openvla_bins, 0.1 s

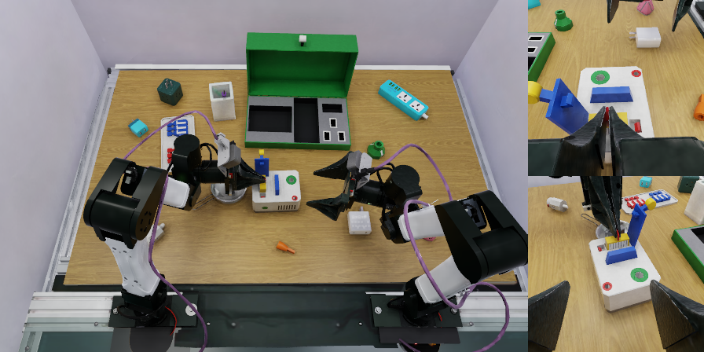R 121 27 920, -97 -22 11, 25 -84 48, 82. L -7 6 968, 100 -1 7, 4 88 -48, 3. Camera 947, 0 -49 -87

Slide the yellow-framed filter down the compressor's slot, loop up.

128 128 128 128 128 128 254 128 128 128 128 128 128 0
